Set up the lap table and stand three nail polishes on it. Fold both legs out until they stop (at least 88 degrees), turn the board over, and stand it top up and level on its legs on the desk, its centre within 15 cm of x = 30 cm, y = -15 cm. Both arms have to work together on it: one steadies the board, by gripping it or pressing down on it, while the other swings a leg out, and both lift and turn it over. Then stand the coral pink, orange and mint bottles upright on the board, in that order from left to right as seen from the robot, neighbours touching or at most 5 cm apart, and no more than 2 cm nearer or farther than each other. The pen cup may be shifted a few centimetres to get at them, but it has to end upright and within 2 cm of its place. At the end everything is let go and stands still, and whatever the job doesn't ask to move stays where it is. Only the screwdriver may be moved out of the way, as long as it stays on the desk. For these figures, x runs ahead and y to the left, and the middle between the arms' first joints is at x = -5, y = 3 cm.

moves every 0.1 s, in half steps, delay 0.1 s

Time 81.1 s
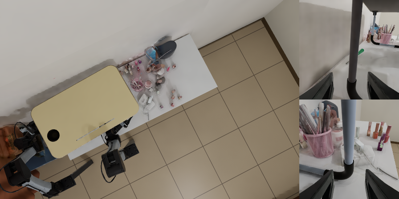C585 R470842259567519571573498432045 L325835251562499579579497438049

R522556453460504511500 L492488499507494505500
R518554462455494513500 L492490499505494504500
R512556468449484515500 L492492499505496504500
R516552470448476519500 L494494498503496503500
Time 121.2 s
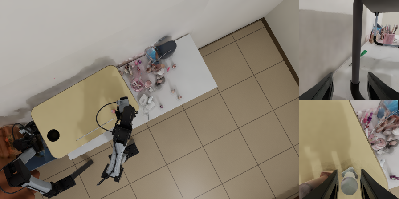C585 R466786271486575564598501520032 L324833251560498580580501440049

R505420481504500500500
R506426468504500501500
R506464460502500505500
R505492463504500508500
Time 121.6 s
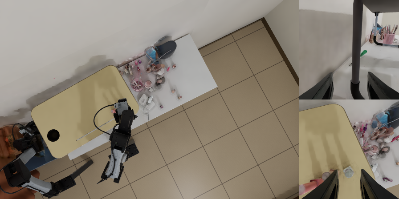C585 R467770268487569571598497520032 L324833251560498580580501440049

R503512469504498508500
R501508475506498507500
R501498485511498504500
R503494493512498502500
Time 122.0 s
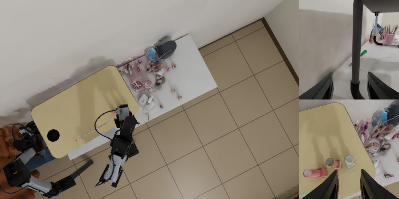C585 R467771262485568572598501520032 L324833251560498580580501440049

R504494495512498502500
R506494496512498502500
R504498500510498502500
R505500504508498501500
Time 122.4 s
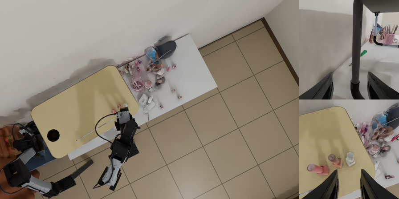C585 R467770259484564575598501520032 L324833251560498580580501440049

R503500510
R505502510
R505504510
R505504508
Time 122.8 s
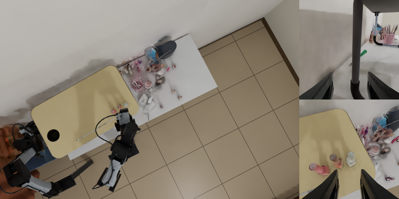C585 R467769260483562576598501521032 L324833251560498580580501440049

R505504508
R504500506
hold
hold
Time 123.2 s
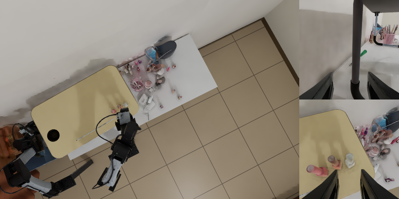C585 R468770261483562577598500521032 L324833251560498580580501440049

hold
hold
hold
hold
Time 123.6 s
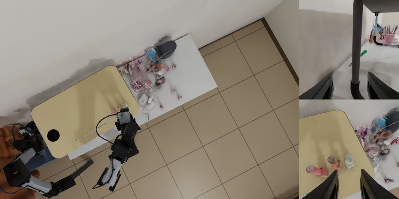C585 R468769261484562577598500521032 L324833251560498580580501440049

hold
hold
hold
hold
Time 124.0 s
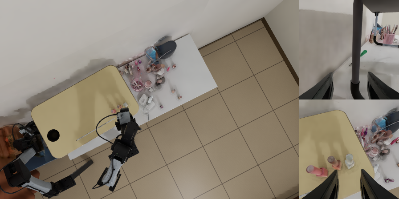C585 R468769261484562577598500521032 L324833251560498580580501440049

hold
hold
hold
hold
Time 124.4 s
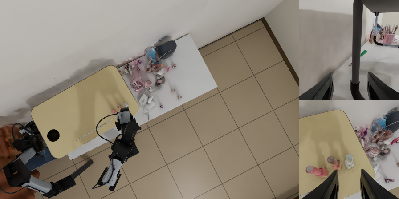C585 R468770261483562577598500521032 L324833251560498580580501440049

done
